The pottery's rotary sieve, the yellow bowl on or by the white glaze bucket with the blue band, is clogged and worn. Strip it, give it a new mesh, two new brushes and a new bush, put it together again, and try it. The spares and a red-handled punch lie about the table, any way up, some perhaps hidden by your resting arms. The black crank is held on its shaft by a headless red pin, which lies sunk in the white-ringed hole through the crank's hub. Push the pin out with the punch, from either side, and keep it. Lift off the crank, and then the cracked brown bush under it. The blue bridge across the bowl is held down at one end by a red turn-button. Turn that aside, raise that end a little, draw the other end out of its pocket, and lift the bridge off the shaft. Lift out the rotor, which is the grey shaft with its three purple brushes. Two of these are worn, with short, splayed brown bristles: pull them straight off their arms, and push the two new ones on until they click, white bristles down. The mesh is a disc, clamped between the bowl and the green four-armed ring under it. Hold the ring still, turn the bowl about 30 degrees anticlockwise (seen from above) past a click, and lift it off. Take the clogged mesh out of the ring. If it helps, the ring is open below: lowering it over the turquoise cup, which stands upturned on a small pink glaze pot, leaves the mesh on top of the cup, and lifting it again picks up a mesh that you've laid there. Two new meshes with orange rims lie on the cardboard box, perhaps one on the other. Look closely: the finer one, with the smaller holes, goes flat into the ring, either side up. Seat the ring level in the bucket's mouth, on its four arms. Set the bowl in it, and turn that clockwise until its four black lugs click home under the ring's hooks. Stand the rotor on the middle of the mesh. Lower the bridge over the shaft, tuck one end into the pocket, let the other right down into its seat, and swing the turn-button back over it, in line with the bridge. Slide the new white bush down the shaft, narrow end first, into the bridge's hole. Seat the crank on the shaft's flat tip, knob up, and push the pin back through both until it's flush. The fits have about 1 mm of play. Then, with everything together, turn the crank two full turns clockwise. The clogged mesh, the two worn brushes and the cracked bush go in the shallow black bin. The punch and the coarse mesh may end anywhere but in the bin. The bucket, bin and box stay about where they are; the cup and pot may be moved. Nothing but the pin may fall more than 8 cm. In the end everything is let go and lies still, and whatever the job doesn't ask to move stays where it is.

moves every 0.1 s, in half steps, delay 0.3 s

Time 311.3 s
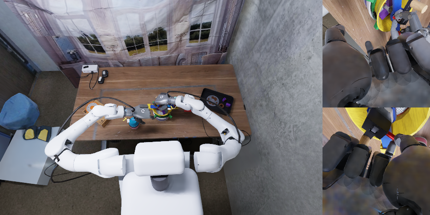C563 R491786403490599506572511432002e601741332 L474773374506596528588482544050e371713306

R507500510
R509500511
R506500508
R504500504
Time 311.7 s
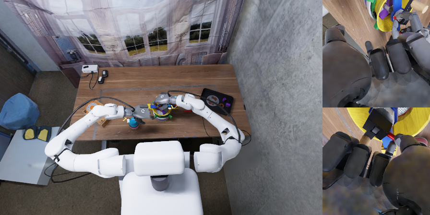C563 R492786403490599506573511432002e601741332 L474773374506596528588482544050e371713306

hold
hold
R502500502500500500525
R502500502500500500525
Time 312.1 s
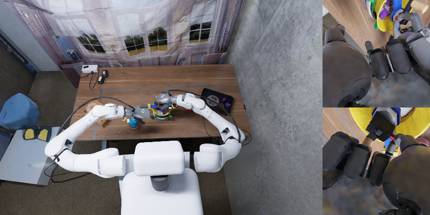C563 R493786404490599506572511432002e601740332 L474773374506596528588482544050e371713306

R500500500500500500516
R500500500
hold
hold
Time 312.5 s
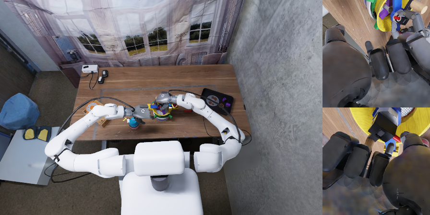C563 R493786405490599506572511432021e601740332 L474773374506596528588482544050e371713306

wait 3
R500484496
R498468492
R502442492507502512500
R509428490511504525500
R511460491507504516500
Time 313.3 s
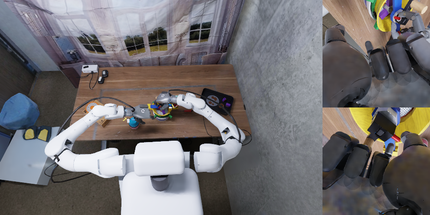C563 R493784404490599505572511432022e602740332 L474773374506596528588482544050e371713306

R523486483507504518500 Le504520496
R535490476510504529500 Le504526496
R552510471510504529506 L516498527500492502508
R552526465508504527506 L529498552498484508508
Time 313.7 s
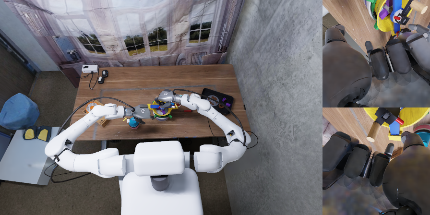C563 R494773403477597512569525432022e608736326 L473773374505596528588482543050e372714306

R546532471505504520500 L533492552500486506500
R548536473505504518510 L537488552500486506508
R550532471507502522510e507510444 L539492560500482508508e541554553
R546534475505502520505e499522448 L537490552500486504505e539548546
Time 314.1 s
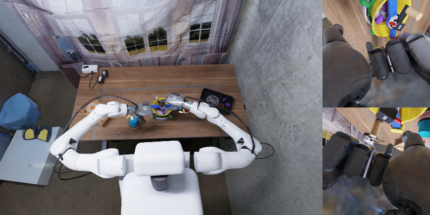C563 R503772399458588521560544433027e616731313 L476774380500596527586486550057e374721310

R547532477505506522500 L539490550500486504506
R551528477507506524500 L537492560498482508506
R545530477505504520500 L537490552498486504500
R525524487499502510500e489526475 L537490552500486504500
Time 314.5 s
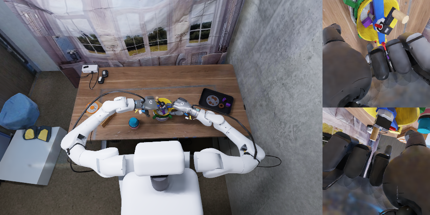C563 R511776395445579527551558436036e617732304 L482773390491596526580491559065e381729320

R506512494e491522483 L533494556500484506500
L535492548498486504500
L530502540498488504500
R500504498 L522510533498490504500
